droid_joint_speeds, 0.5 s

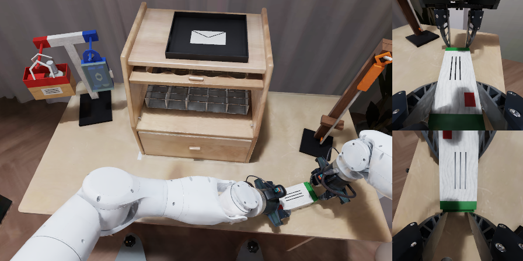R joints 4 -28 -42 -72 13 -17 55, 400 -419 25, -4 12 -99, 94 33 0, 43. L joints 30 -96 18 -67 -73 15 11, 361 -305 22, 25 -72 -64, -94 -33 0, 66. Camera 83 -40 821, 56 3 -83, 5 -100 0

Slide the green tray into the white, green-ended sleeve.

[0.01, 0.01, 0.00, -0.03, -0.01, 0.02, 0.00, 0.52, 0.00, 0.00, 0.00, 0.00, 0.00, 0.00, 0.00, 0.37]
